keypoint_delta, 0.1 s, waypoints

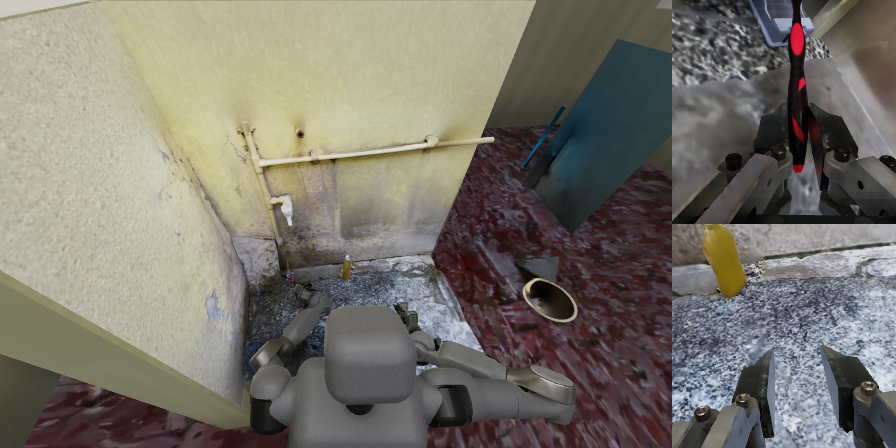R 269 1116 550, -14 59 79, 99 1 17, 32. L -199 1319 781, -47 57 68, 43 -52 73, 13. Camera 1368, 1 72 70, 100 -1 0

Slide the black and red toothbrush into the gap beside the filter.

R500500500496500499504500501 L441512558458496471478485489
